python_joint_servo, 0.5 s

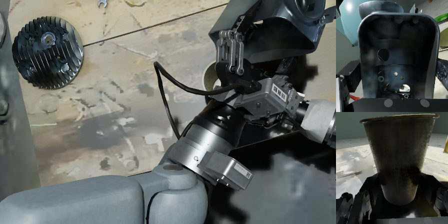R joints -24 70 -31 37 46 30 -50, 592 22 248, 36 92 -12, 93 -37 0, 58. L joints -31 -73 110 -94 -67 -15 -57, 646 -63 458, 87 -49 -11, -44 -65 -62, 89. Camera 449 -1 1067, 11 15 -98, 2 -99 -15
right.servo_j([-0.419, 1.219, -0.534, 0.652, 0.810, 0.518, -0.873])
right.gripper.move(0.058)
left.servo_j([-0.541, -1.271, 1.926, -1.632, -1.177, -0.254, -0.988])
left.gripper.move(0.089)

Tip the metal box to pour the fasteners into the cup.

right.gripper.move(0.017)
left.servo_j([-0.333, -1.248, 1.935, -1.533, -0.787, -0.361, -1.263])
left.gripper.move(0.048)
